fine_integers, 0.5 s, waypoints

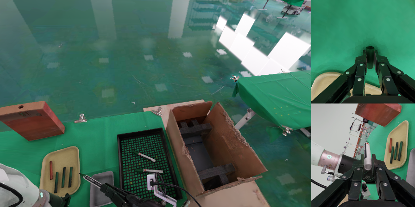R 337 56 208, 58 81 -9, 26 -28 -92, 13. L 315 259 15, -4 6 -100, -66 75 7, 13. Camera 221 -57 778, 63 -18 -75, -19 -98 7
33655,5602,20813,-17025,2019,-7543,1318,31531,25946,1480,11091,-29191,-1039,1346

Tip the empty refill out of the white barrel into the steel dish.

33656,5568,20787,-17028,2006,-7561,0,31524,25926,1388,11072,-29196,-1020,2598
